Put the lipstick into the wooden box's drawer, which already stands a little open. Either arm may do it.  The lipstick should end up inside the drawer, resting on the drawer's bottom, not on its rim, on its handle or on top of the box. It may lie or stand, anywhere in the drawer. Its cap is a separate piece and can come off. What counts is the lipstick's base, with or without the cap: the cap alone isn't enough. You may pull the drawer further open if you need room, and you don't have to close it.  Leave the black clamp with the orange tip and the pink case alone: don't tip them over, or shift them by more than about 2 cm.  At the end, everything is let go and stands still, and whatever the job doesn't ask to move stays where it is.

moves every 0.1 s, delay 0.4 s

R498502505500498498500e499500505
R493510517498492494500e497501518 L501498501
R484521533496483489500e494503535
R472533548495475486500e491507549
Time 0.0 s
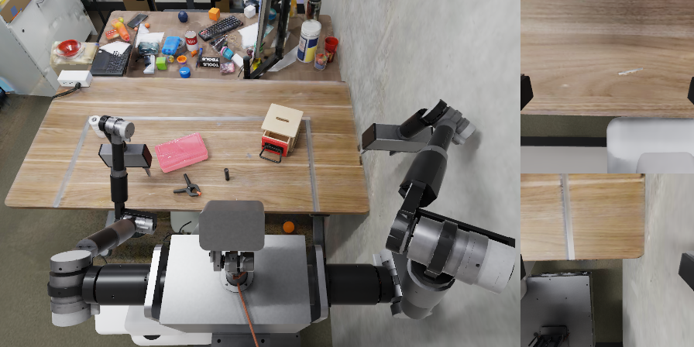C560 R589697383497596529600504497082e551602286 L383765401500600498600500501082e382763353

R456546555495469485500e490513558
R438559559495465487500e489519564
R420569554495462491500e489526567
R406576545496462495500e489531565
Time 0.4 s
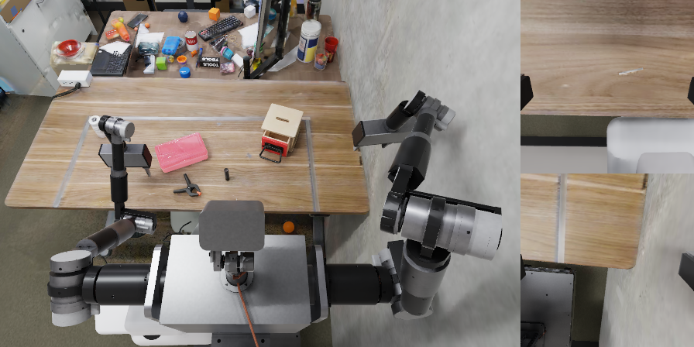C560 R584703393503597526599493515082e550603296 L383765401500600498600500501082e381763353

R399576532497465499500e490535560
R399570519497468503500e491536552
R410560506497474505500e493534542
R431544500499482505500e495527530
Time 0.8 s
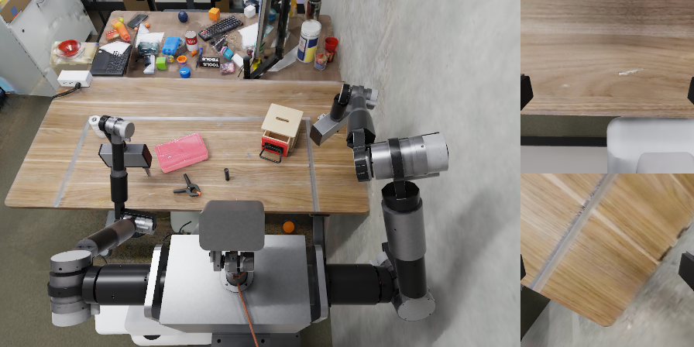C560 R555728418507597524574479564082e545611322 L383765401500600498600500501082e381763353

R458526497499490503500e497516517
R484511496499497501500e498507506
R497503498
hold
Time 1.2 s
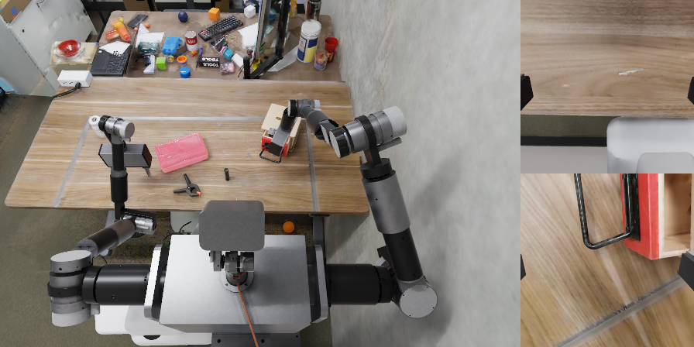C560 R516754426493597522540482590082e542624341 L383765401500600498600500501082e381763353

hold
hold
R500506503500498500460
R501511505500497500460
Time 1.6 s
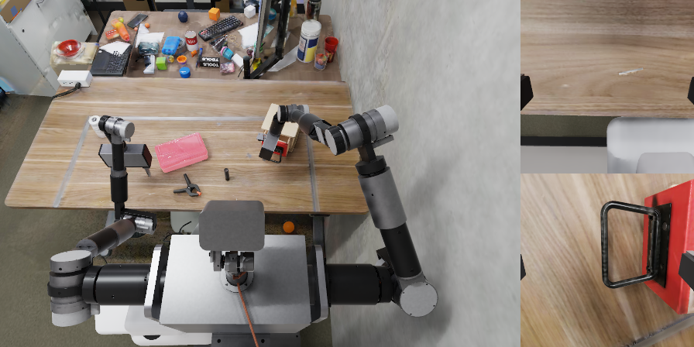C560 R509758426490597521535483592082e541628345 L383765401500600498600500501082e381763353

R501508503500498500460
R502508504500500500461e515503514
R503511506500500500482e517506517
R502512506
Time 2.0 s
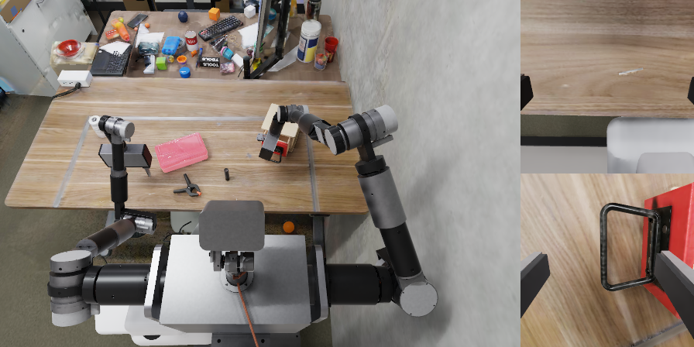C560 R509759426489597522534483593056e541628346 L383765401500600498600500501082e381763353

R501508504
R502509504
R503511506e511508513
R503513506e512509515
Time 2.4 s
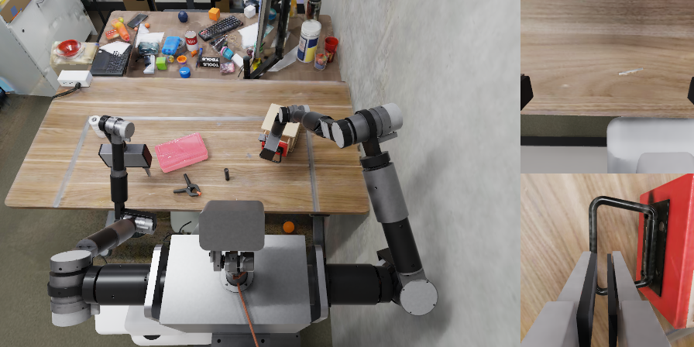C560 R510763429489597522533483593005e546631352 L383765401500600498600500501082e381763353

R502508504
R501508504
R502511505
R502513505
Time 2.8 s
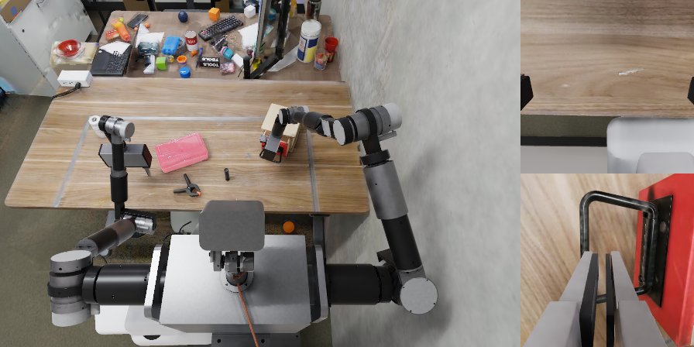C560 R511768431490597522532482593004e548634356 L383765401500600498600500501082e381763353

R501509503e509507510
R501509502e511507510
R501512503
R501513503
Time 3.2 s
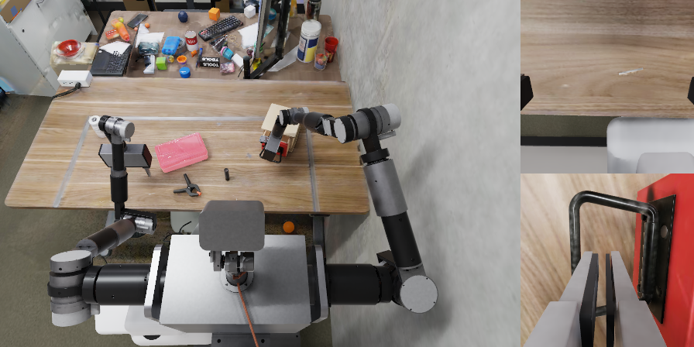C560 R511772433489597522532483593004e550637359 L383765401500600498600500501082e381763353

R501514502
R501514502
R501511501
R499510498e506507507
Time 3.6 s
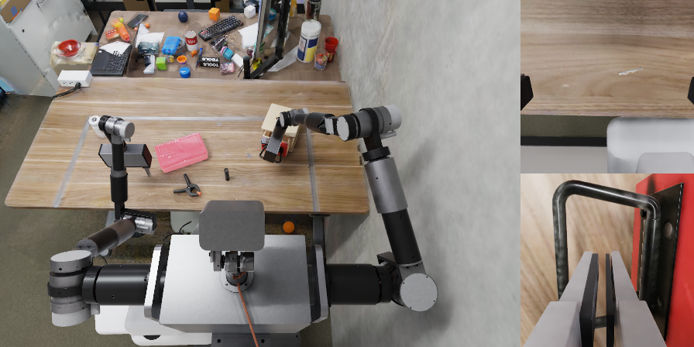C560 R512776435489597522532483593004e553641363 L383765401500600498600500501082e381763353

R498511497e506507507
R497508493
R496505490
R496503488
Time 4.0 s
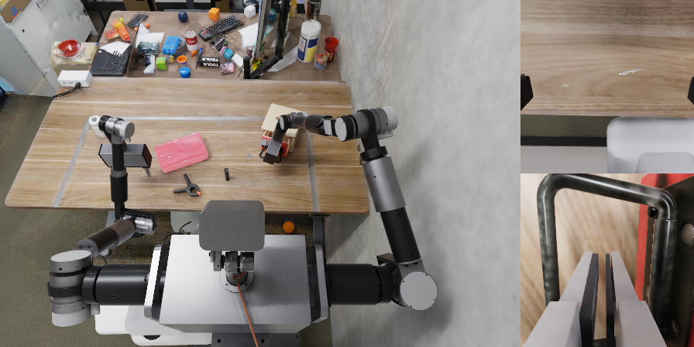C560 R513781436490597522532483593004e553644365 L383765401500600498600500501082e381763353

R496500488
R495500487
R494500486
R496500490e503497499
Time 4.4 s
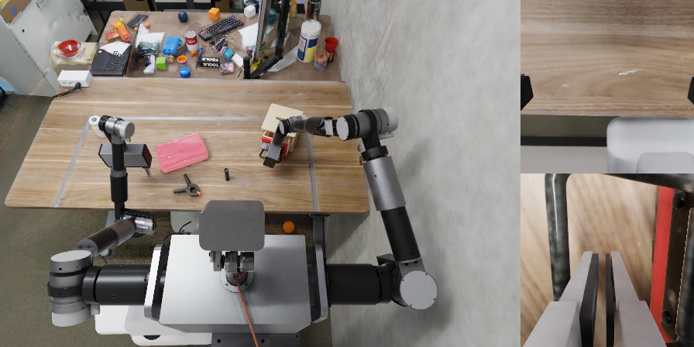C560 R513784433489597522533483593004e554645366 L383765401500600498600500501082e381763353

R497499492e506497501
R495497492
R498488496
R499480499
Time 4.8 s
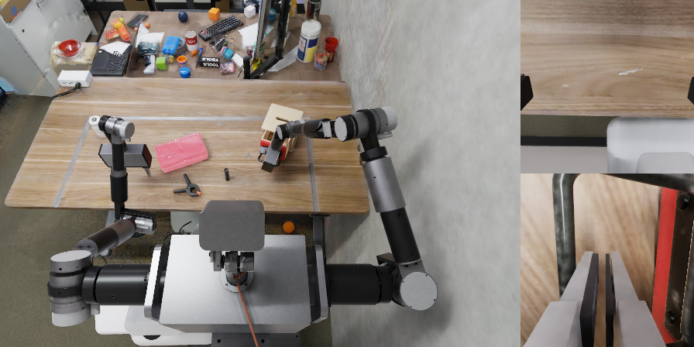C560 R511784428490597522532482593003e552643364 L383765401500600498600500501082e381763353

R499472499
R500467499
R498465498500500500540
R497466497500500500540
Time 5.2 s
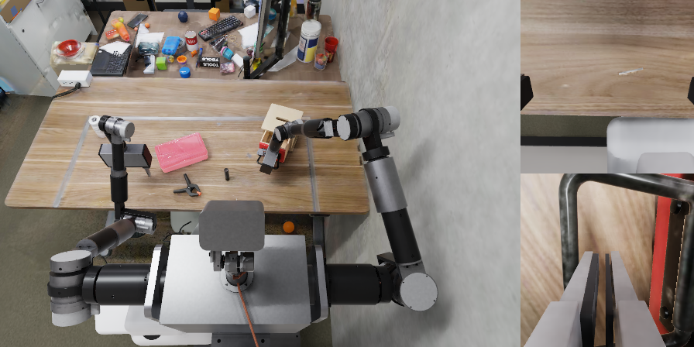C560 R509781426490597522532483593003e553640363 L383765401500600498600500501082e381763353

R498481499501500501516e509489494
R499495500e507497501
hold
hold
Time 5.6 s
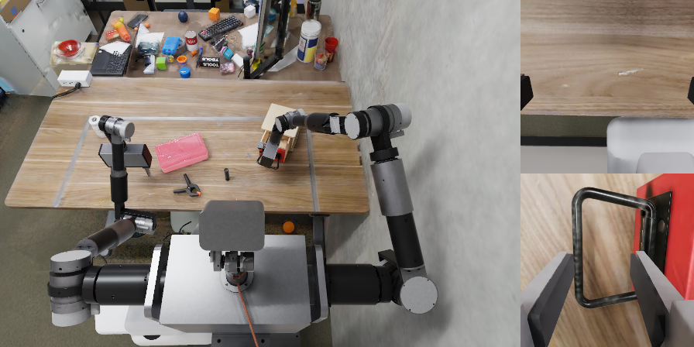C560 R509767424490597521532483593037e555632358 L383765401500600498600500501082e381763353

hold
R488501499499498500500e495504502
R459504494496493502500e483515506
R426505486492487505500e471526508
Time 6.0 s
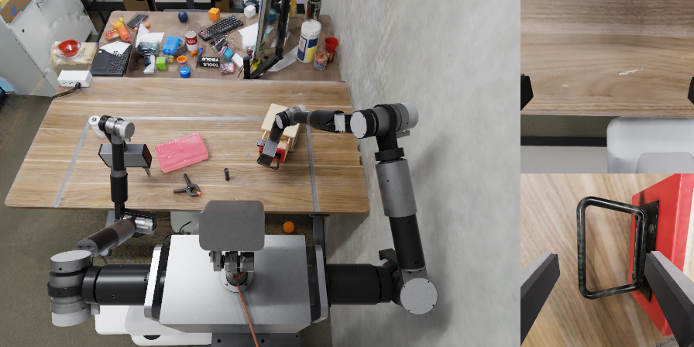C560 R508764424489597522532483593045e556630356 L383765401500600498600500501082e381763353

R408505476490484507500e465533509
R413502472492485508500e469530506
R441500479494490506500e480521503
R477500490497496503500e492508501
R496501497
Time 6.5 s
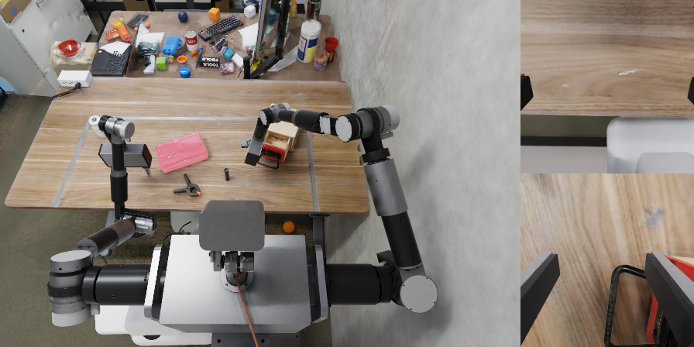C560 R487765420482598512520492598045e549637358 L383765401500600498600500501082e381763353

hold
hold
hold
R501504499
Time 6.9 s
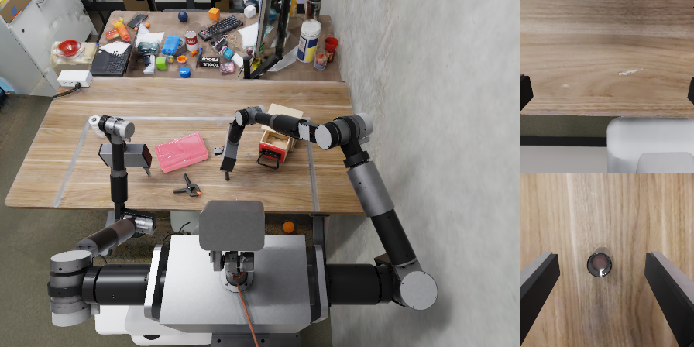C560 R466765412474597501507501600045e541645360 L383765401500600498600500501082e381763353

R501509498501500499500
R501512498
R502513500e508509511
R500508499e511508511
R498508498
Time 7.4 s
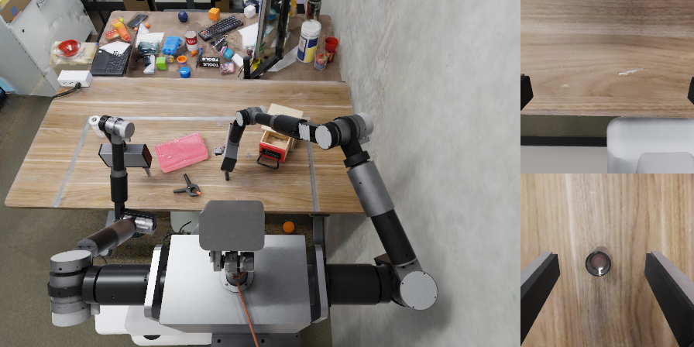C560 R466766412474597502508500600045e541645360 L383765401500600498600500501082e381763353

R499512500
R500514500
R500511499
R500510499500500500495e507509509
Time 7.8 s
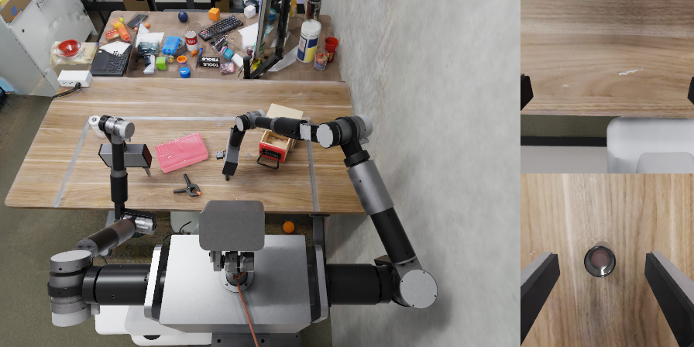C560 R467771412475597502507500600045e543648363 L383765401500600498600500501082e381763353

R500510500500500500495e509510510
R499507499499500501492
R500505499500500501493
R500502500500500500489
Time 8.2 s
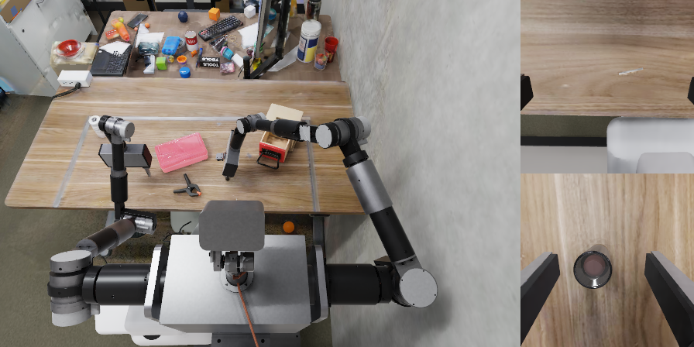C560 R467775412475597502508500600045e543651364 L383765401500600498600500501082e381763353

R500500500500500500489
R499500500500500500489
R500500500500500500489
R500500500500500500490
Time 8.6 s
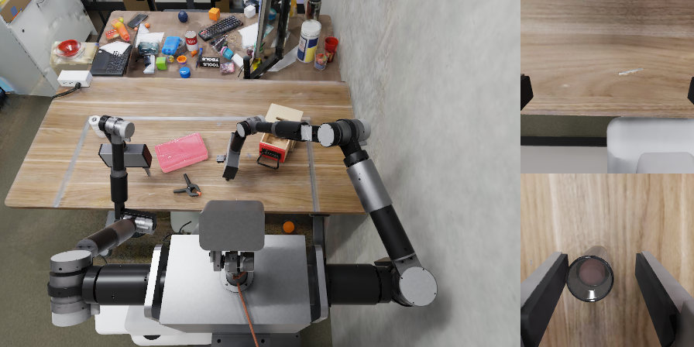C560 R467779412475597503508499600032e545654367 L383765401500600498600500501082e381763353

R500500500500500500491
R499500500500500500495
R500500500500500500495
R500493500500500500495
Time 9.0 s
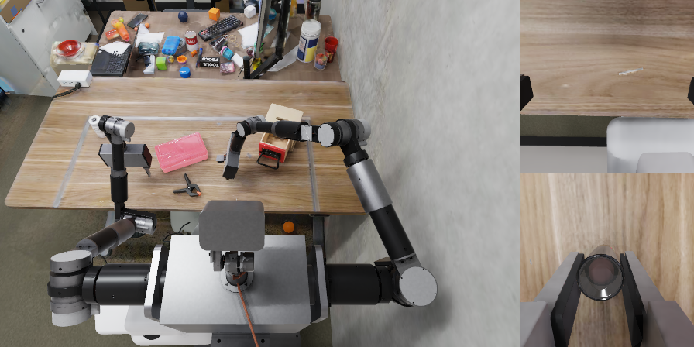C560 R467778412475597503508499600018e545654367 L383765401500600498600500501082e381763353

R500486500500500500505
R501473501e511486499
R502461502e514481497
R505455505
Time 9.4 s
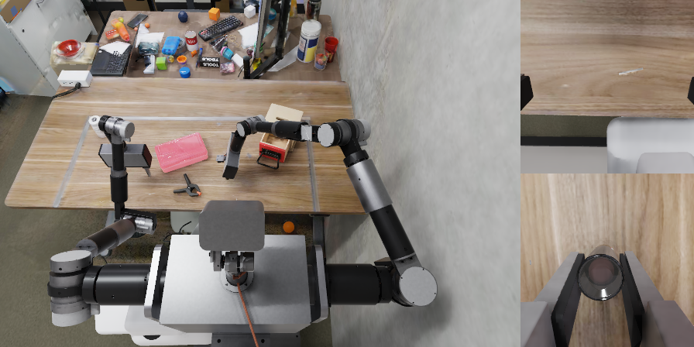C560 R467778412475597503508499600018e545654367 L383765401500600498600500501082e381763353

R510454509
R516456513
R521459516
R512476511
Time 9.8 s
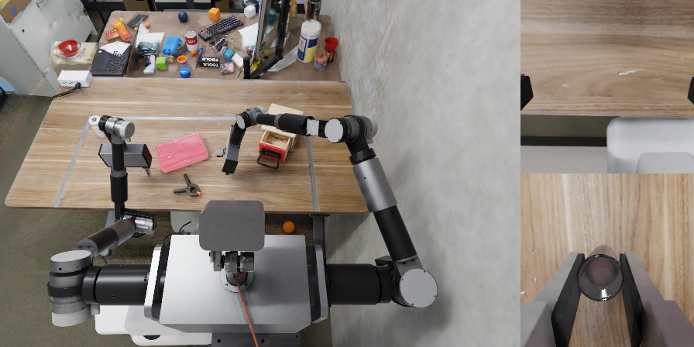C560 R468766412475597502507500600018e549647366 L383765401500600498600500501082e381763353

R503494504
Re503502503
Re503502503
hold
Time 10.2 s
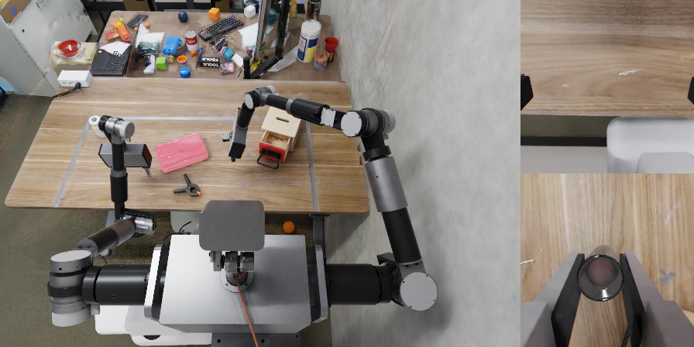C560 R475748418475597503508499600018e555639363 L383765401500600498600500501082e381763353

hold
hold
hold
R511501509499502500500e504500502
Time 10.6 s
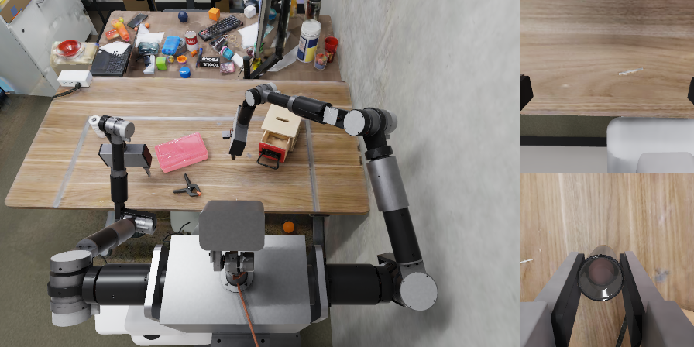C560 R475747418474597503507499600018e557638364 L383765401500600498600500501082e381763353

R540503531499508499500e512500503
R571503554499514499500e520498505
R588500562500516500500e525499505
R584496557502515500500e524498504
R559496537501511500500e517500503
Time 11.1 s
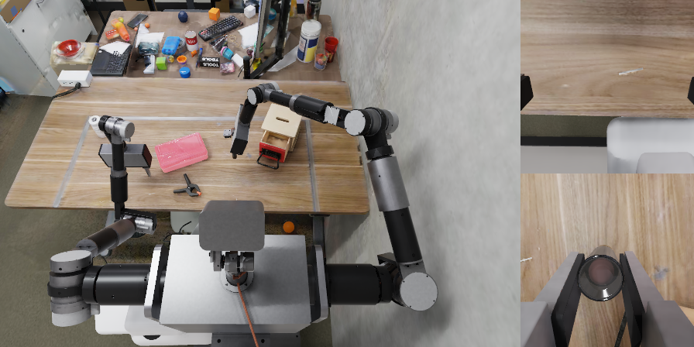C560 R479748421474597502511501599018e558638364 L383765401500600498600500501082e381763353

R524498514500504500500e507500502
R504500502
hold
hold
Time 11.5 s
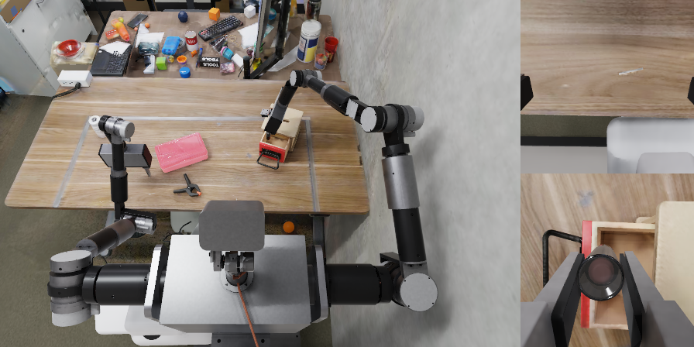C560 R512748444476597508532500595018e567638366 L383765401500600498600500501082e381763353

hold
R500504500
R500508499
R500511499
R500513499
R500514499
R500514500
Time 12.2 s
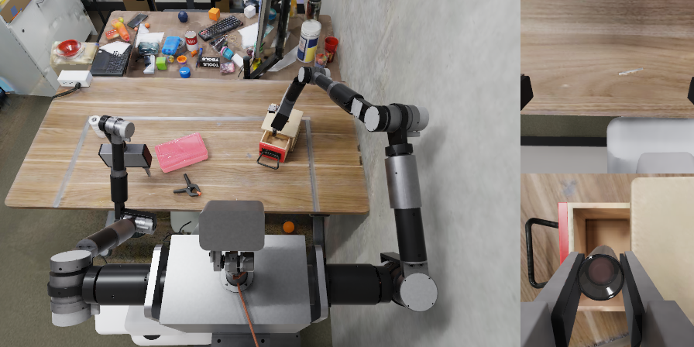C560 R516748446475597508533500594018e569638366 L383765401500600498600500501082e381763353

R500515500
R500515499
R500513499
R500512499
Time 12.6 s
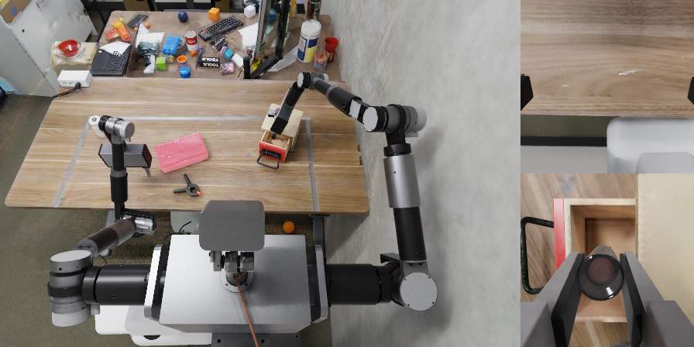C560 R515753446475597508533500594018e569640368 L383765401500600498600500501082e381763353

R500513500
R500514500
R500515499
R500514499
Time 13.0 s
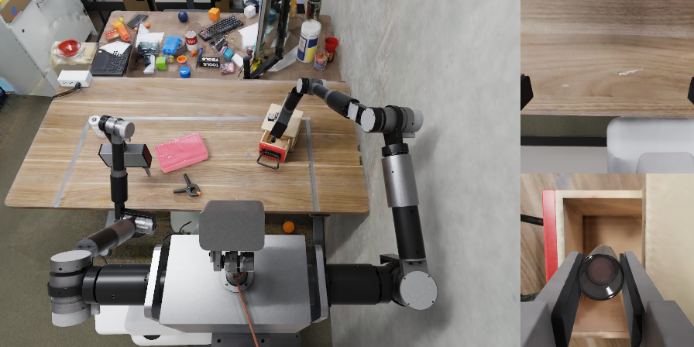C560 R515759446475597508533501594018e569643370 L383765401500600498600500501082e381763353

R500514500
R500513499
R501513499
R500513500
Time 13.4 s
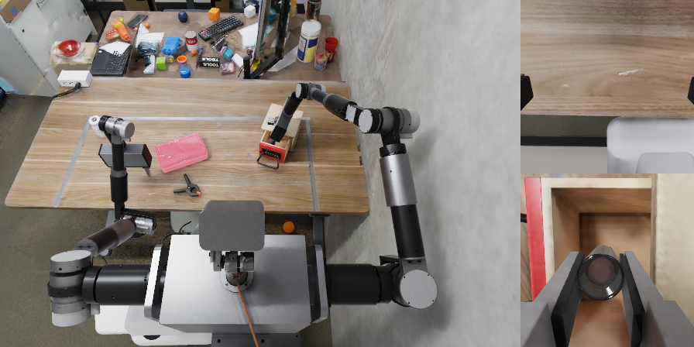C560 R515765446475597508533500594018e568646371 L383765401500600498600500501082e381763353

R500509499
R500507499
R500507500
R500506500e505504503
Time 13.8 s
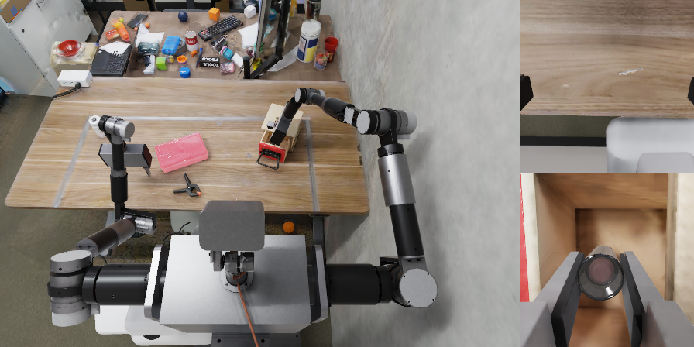C560 R515770446475597508533501594018e568649373 L383765401500600498600500501082e381763353

R500504500e506503503
R499502499500500500514
R500500500500501500510
hold
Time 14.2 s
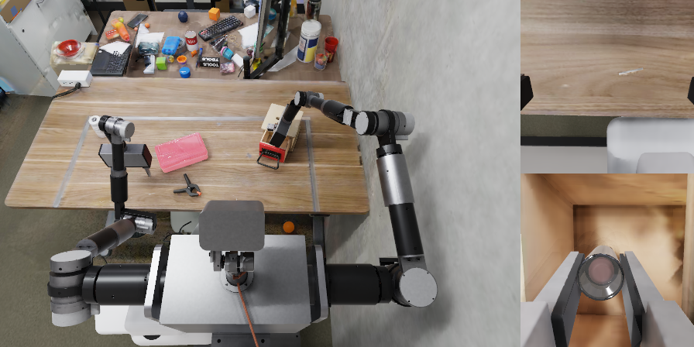C560 R515773446475597508533501594018e568651374 L383765401500600498600500501082e381763353

hold
hold
hold
R500492500
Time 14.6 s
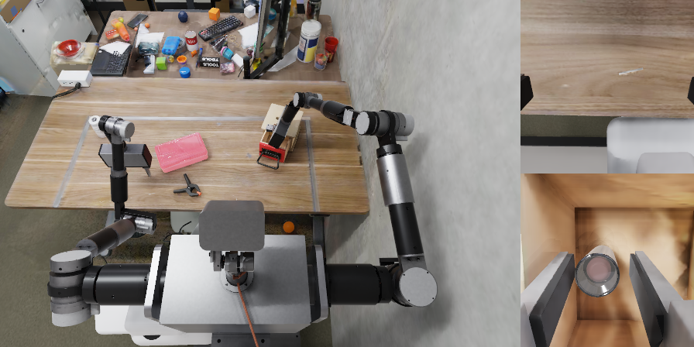C560 R514774446475597508533501594028e569652374 L383765401500600498600500501082e381763353

R500484500
R500471501
R500461501
R500457501
R500457501
R499460499501500500540
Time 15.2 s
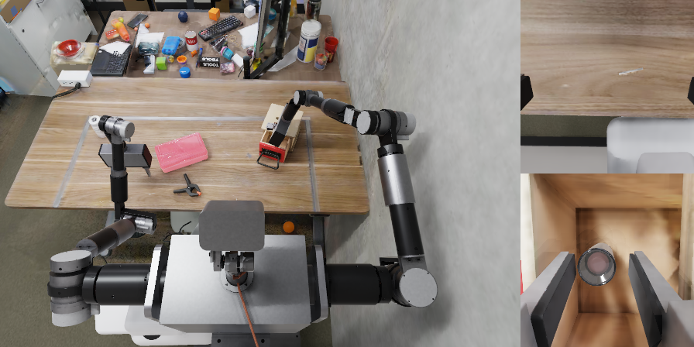C560 R515770446476597508533501594028e569649373 L383765401500600498600500501082e381763353

R498463497501500500540
R498479498500500500528
R500494500500500500514
hold
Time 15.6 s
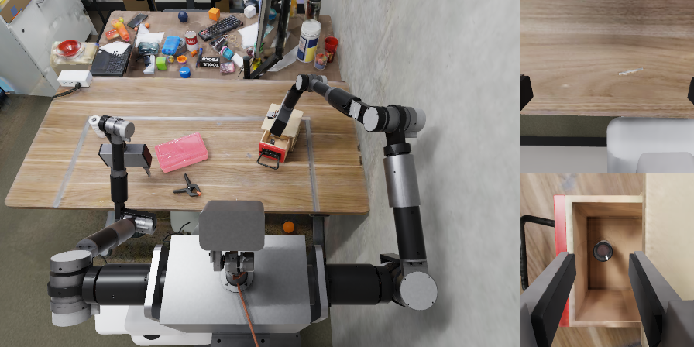C560 R515752445476597508533500594041e569640368 L383765401500600498600500501082e381763353

hold
hold
hold
hold
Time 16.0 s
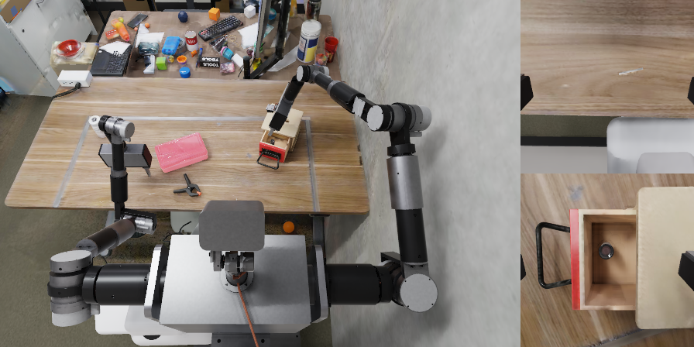C560 R514744445475597509533500594082e570636365 L383765401500600498600500501082e381763353

hold
hold
hold
hold
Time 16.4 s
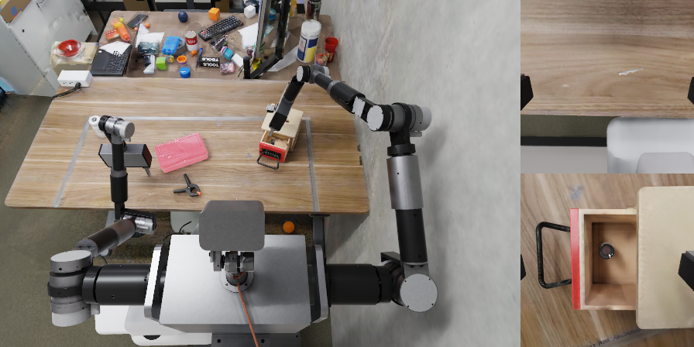C560 R514744445475597509533500594082e570636365 L383765401500600498600500501082e381763353

hold
hold
hold
hold
